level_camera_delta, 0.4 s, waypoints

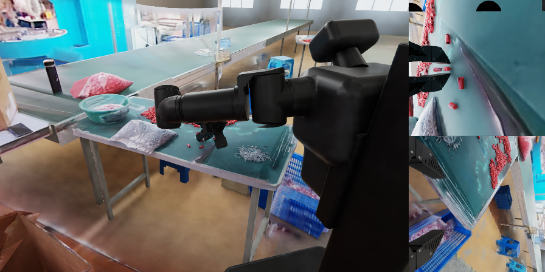R 522 530 1060, -33 61 72, 91 1 41, 108. L -3 616 1117, -25 72 65, -93 0 -36, 23. Camera 635, 0 47 88, 100 -1 0

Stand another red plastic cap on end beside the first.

L500500502500500500496
